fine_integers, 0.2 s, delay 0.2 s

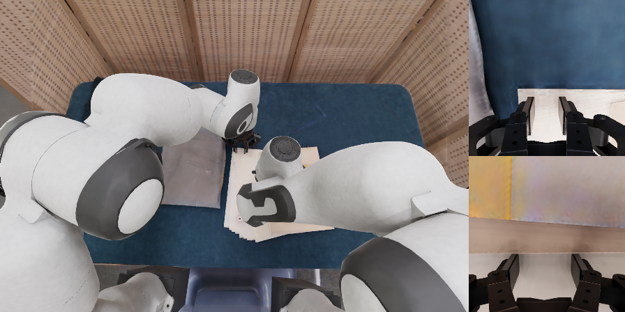R 371 -84 21, -2 7 -100, -98 -18 0, 52. L 502 -2 25, -19 0 -98, 1 -100 0, 25. Camera 154 -17 858, 36 4 -93, 9 -100 -1
37127,-8400,2064,-23828,19836,830,5172,50229,-232,2462,31267,167,-3029,2512

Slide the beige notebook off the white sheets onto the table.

38321,-11700,2147,-22859,20938,928,5192,50136,-287,1561,31189,197,-3060,2522
